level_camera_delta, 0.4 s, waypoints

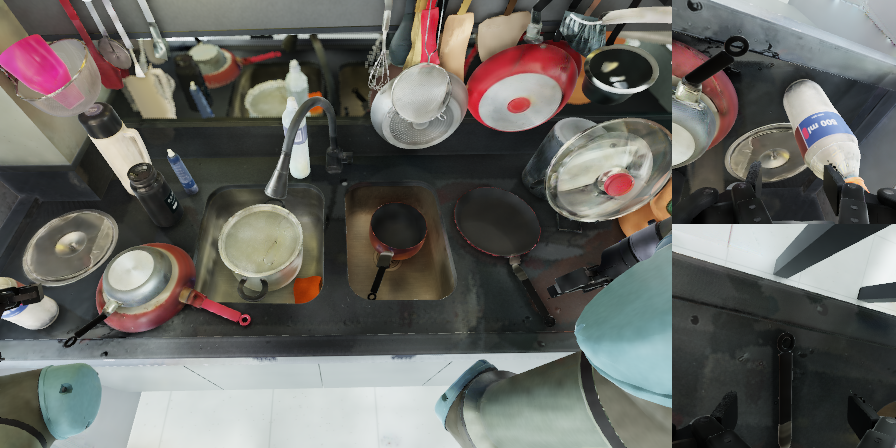R 470 669 280, -26 96 3, -94 -25 -23, 88. L -568 582 234, -37 79 49, -91 -21 -35, 54. Camera 922, 0 83 55, 100 0 0

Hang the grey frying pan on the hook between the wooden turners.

R500500500 L529535510464535501499
